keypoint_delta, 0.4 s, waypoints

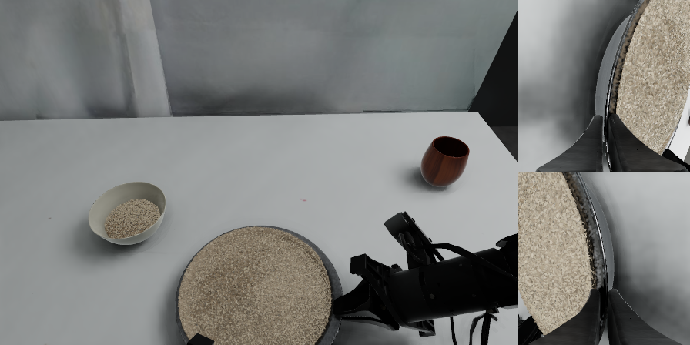R 105 450 215, -73 66 15, 65 75 -15, 6. L -65 450 132, 30 65 70, 27 -76 59, 4. Camera 494, -2 69 73, 100 2 0

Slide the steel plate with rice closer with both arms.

R499500498500501496492492499 L499499499502504495504497500
